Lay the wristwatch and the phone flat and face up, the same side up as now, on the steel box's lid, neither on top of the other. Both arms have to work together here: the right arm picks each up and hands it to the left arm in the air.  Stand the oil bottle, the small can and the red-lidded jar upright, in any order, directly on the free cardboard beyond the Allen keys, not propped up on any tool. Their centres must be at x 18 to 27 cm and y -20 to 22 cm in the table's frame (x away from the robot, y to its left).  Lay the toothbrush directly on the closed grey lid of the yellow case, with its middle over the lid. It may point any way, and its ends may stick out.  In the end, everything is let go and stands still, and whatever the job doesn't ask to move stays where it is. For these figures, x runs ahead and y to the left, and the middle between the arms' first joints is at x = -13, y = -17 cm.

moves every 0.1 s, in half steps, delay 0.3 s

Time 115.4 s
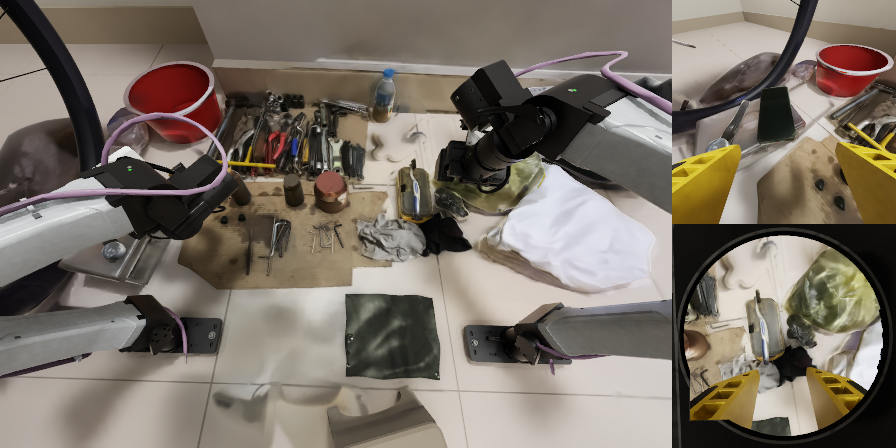C563 R561610332505591540599500487049 L407606319429545554561501580094

L500466510509504513500
L500466510512504514500
L500468510512502514500
L496472508509502513500
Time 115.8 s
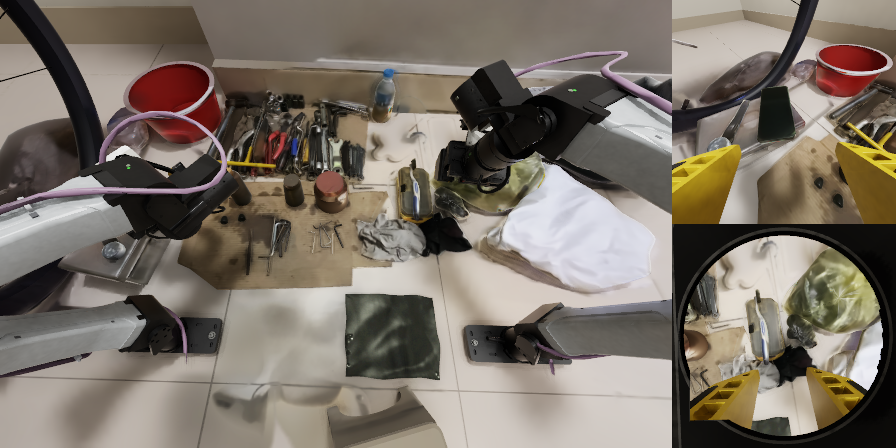C563 R561610332505591540599500487049 L408605319429545554561501580094

L495476506508500512500
L496484505506500508500
L497490502503500505500
L498496501
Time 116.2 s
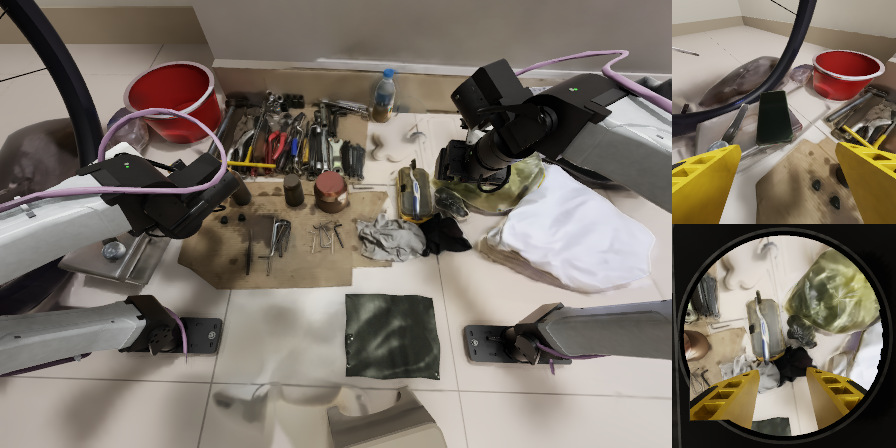C563 R561609332505591541599501487049 L408603319429543556562500579094

hold
hold
hold
hold
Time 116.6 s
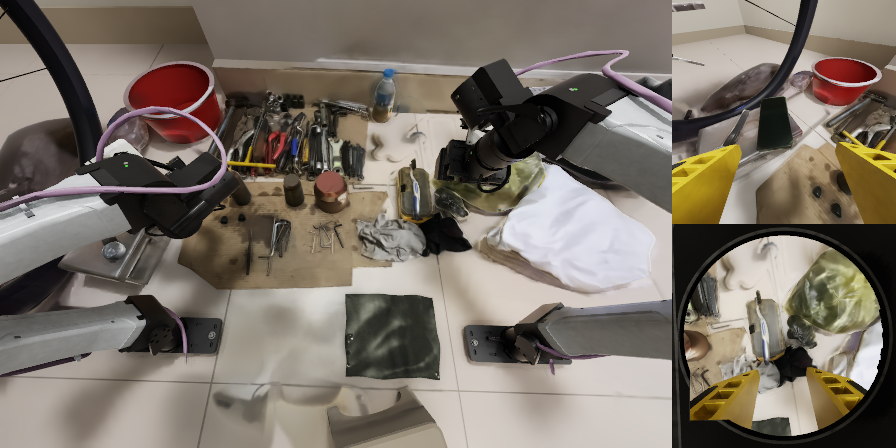C563 R561609332505591541599501487049 L408601320427539557562501579094

hold
hold
hold
hold
